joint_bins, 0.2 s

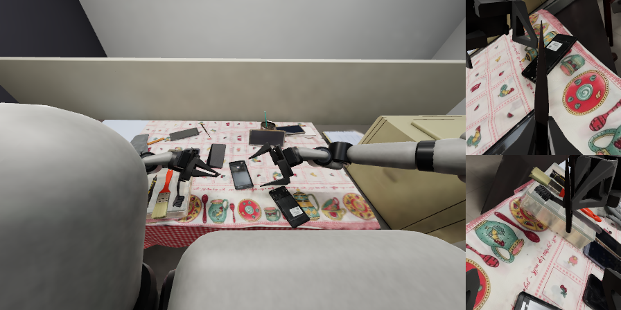R joints -59 57 -83 -98 21 -50 -37, 361 -18 143, -22 92 -31, 79 36 51, 89. L joints -50 71 -76 -96 27 -61 -48, 351 118 140, -17 -94 -30, -83 30 -48, 8. Torso joints 600. Base. Camera 63 61 508, 71 0 -70, 0 -100 0

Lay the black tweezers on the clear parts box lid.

122 117 133 136 114 132 117 254 121 132 134 138 120 119 110 0 128 128 128 128
